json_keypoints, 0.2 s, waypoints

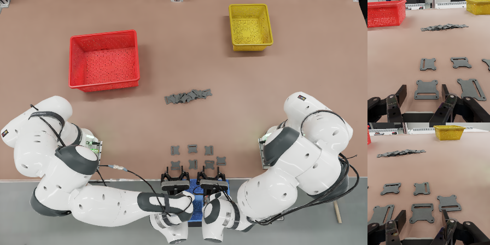R -150 -162 19, 84 -8 -54, -9 -100 0, 68. L -147 23 20, 85 6 -53, 5 -100 -3, 67. Camera -249 -21 1128, 30 0 -95, -1 -100 0
{"right": {"points": [-251.0, -152.4, 83.4, -146.3, -118.0, 18.9, -154.2, -205.1, 19.0]}, "left": {"points": [-249.2, 16.0, 83.0, -145.2, -20.6, 18.5, -149.5, 66.4, 21.1]}}

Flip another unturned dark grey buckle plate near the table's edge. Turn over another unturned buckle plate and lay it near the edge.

{"right": {"points": [-253.5, -147.9, 70.0, -148.6, -113.6, 5.9, -155.5, -200.5, 7.5]}, "left": {"points": [-248.1, 13.0, 70.1, -144.5, -24.6, 5.3, -148.8, 63.6, 7.4]}}
